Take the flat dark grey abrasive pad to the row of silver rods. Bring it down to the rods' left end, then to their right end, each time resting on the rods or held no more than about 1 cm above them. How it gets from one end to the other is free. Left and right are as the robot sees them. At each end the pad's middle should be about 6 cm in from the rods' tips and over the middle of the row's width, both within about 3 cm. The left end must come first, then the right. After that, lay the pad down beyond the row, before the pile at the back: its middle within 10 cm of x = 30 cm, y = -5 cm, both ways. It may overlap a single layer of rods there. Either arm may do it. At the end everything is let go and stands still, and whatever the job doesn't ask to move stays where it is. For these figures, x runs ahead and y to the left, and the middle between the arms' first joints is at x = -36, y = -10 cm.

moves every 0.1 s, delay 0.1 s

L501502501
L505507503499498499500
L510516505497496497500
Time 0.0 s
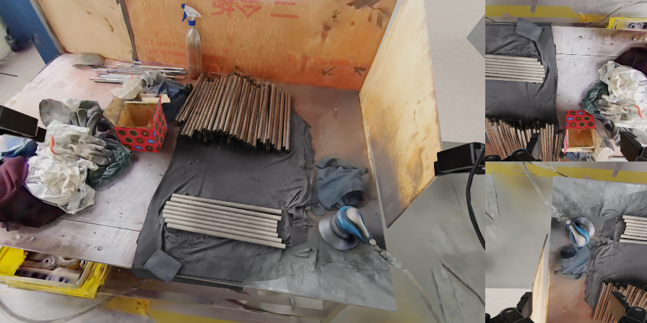C549 R584583319503587548400500506088 L405582336507587549400503509088

L517527509495492495500
L525539511492489493500
L532550513490486491500
L538561513488483490500
L542570511486480490500
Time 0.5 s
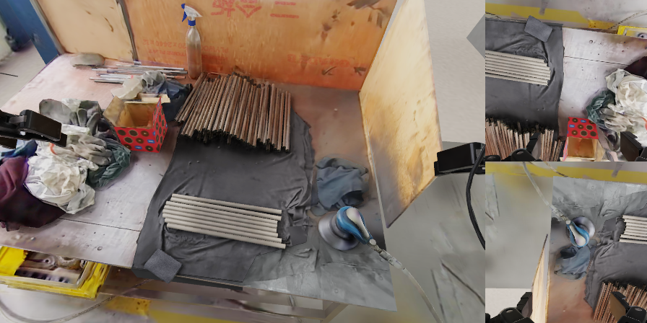C549 R584583319503587548400500506088 L411590338508589545400509500088

L545579508485477490500
L547586504484475490500
L548592499483473490500
L547596493482471491500
L545598487482469493500
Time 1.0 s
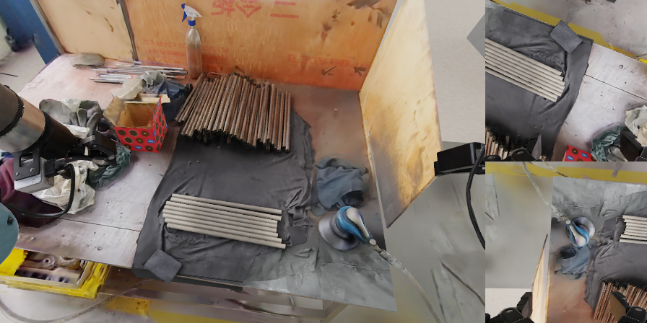C549 R584583319503587548400500506088 L424614341509594533405518474088

L542598481482468494500
L537597476482468496500
L532594471483468498500
L527589467484469499500
L522583465485470501500
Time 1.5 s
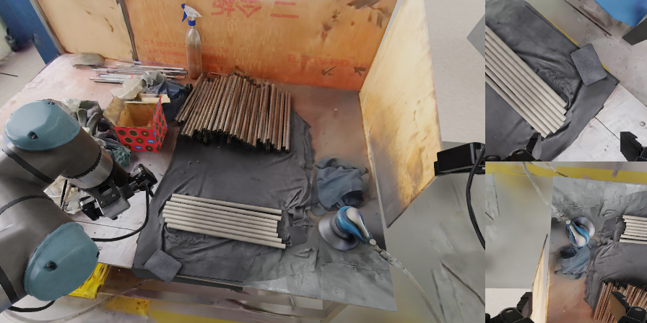C549 R584583319503587548400500506088 L436643336507598518420516442088

L517576464486472502500
L512568465488475503500
L508559467490477503500
L505549471491481503500
L503539476493484503500
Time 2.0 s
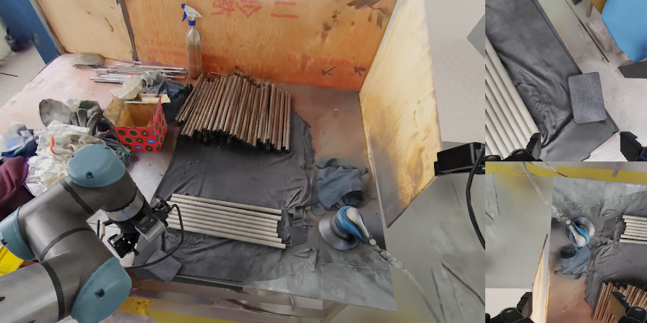C549 R584583319503587548400500506088 L442665326502600505440505420088

L502528482495489502500
L501518488497493501500
L501510493498496501500
L500505496
L500503498
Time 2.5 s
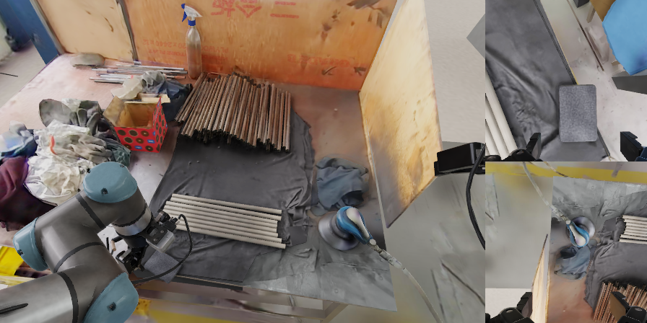C549 R584583319503587548400500506088 L442673321500600500449500414088

L500502499
hold
hold
hold
hold
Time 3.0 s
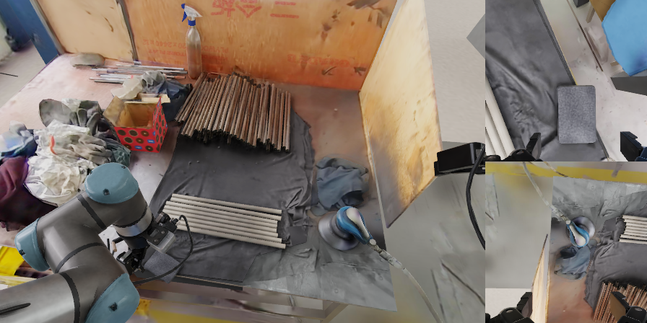C549 R584583319503587548400500506088 L442674321500600500450499414088

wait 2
L502505499501500500482
L503511498501500499482
L504516497501500499482
L504519497
L504518497
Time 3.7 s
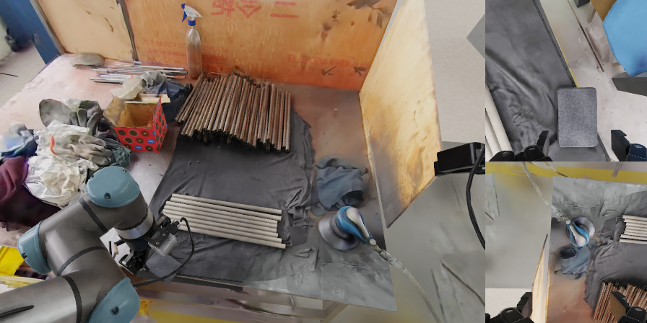C549 R584583319503587548400500506088 L443676321500600500450500414071

L504517497
L504516497
L504515497
L504514497
L503513497
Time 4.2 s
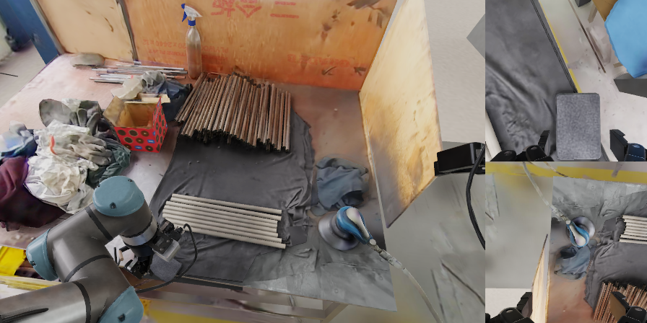C549 R584583319503587548400500506088 L444681320501600500450501414070

L503512498
L502511498501499500500
L502510498
L502509499
L501507499
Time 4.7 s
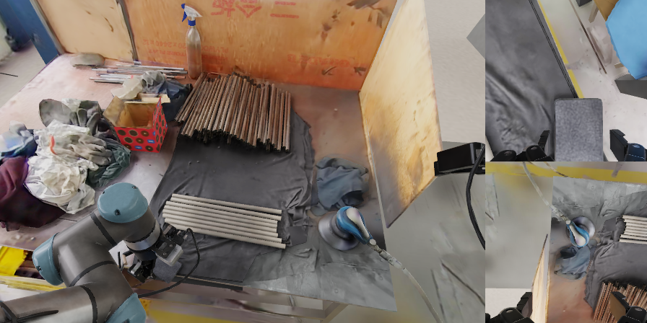C549 R584583319503587548400500506088 L445685319501600501450501413070

L501506500
L500506500
L500505500
L500505500
L500505500
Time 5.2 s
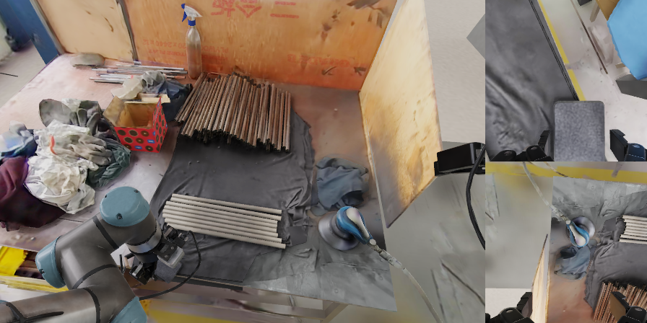C549 R584583319503587548400500506088 L446687319501600501450501413070

L500505500
L500505500
L500505501
L500504501
L499504501
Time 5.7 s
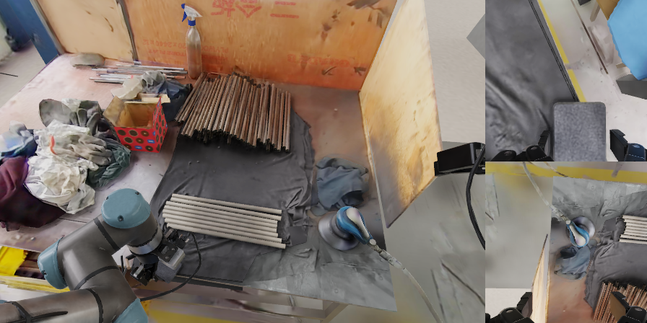C549 R584583319503587548400500506088 L446688319501600501450501413070

L499504501
L499504500
L499504500
L499505500
L500500500
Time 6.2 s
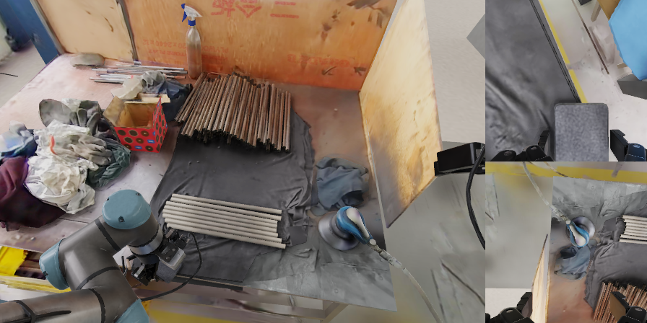C549 R584583319503587548400500506088 L446689319501600502450502413070

hold
L499499499
L499494499
L499494499
L500494500
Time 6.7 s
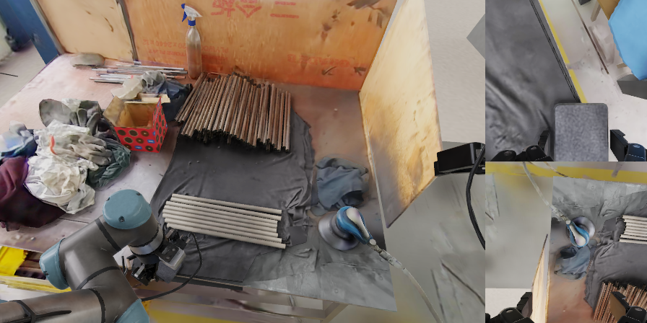C549 R584583319503587548400500506088 L446689319501600501450501413070

L501495501
L501497501
L501498501
hold
hold
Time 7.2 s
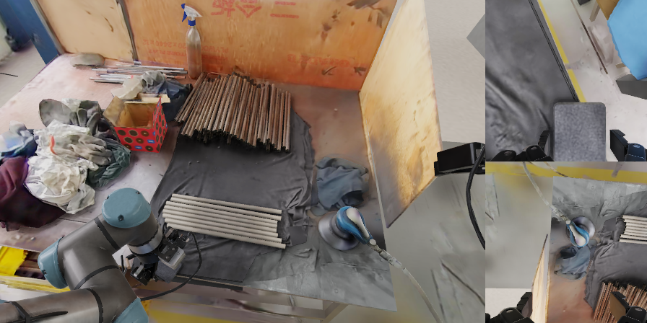C549 R584583319503587548400500506088 L446687319501600501450501413070

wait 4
L499502500
L499504500
L499505499
L498505499
L498504499
L499503499
L499502499
hold
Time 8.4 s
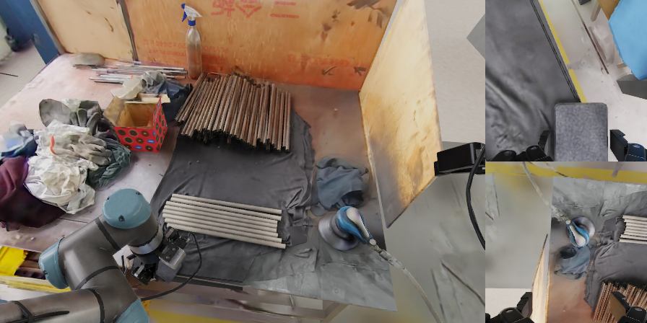C549 R584583319503587548400500506088 L446688319501600502450502413070

hold
hold
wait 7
L500499500500500500483
L500499500500500500483
L500499500500500500476
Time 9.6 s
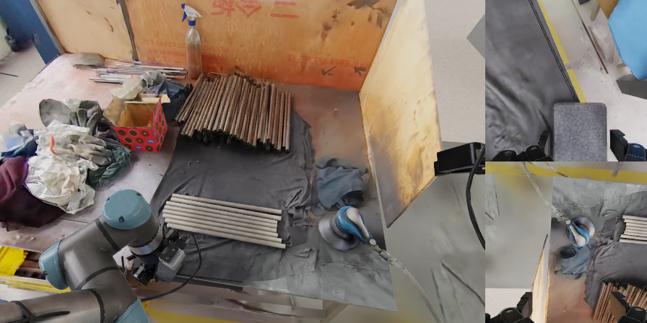C549 R584583319503587548400500506088 L446689319500600501450501413069

L500499501500500500477
L499501499499500500487
L499501499499500500488
L499501499500500500488
hold
hold
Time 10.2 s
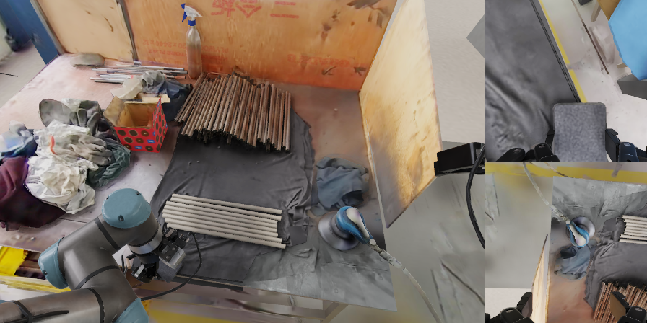C549 R584583319503587548400500506088 L446688319501600502450502413058

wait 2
L499496499
L499490499
L499485499
L500480500
L500481500
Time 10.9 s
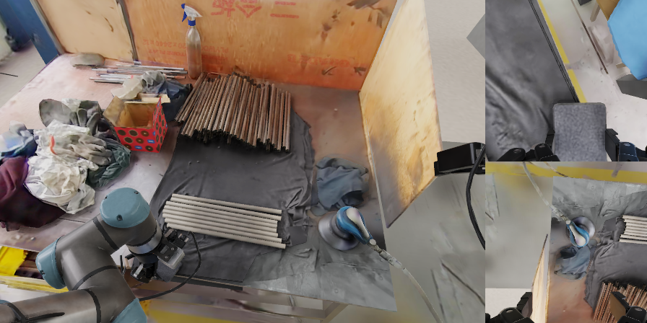C549 R584583319503587548400500506088 L446686319501600501450502413057

L500484500
L500487500
L500491500
L500494500
L501496501
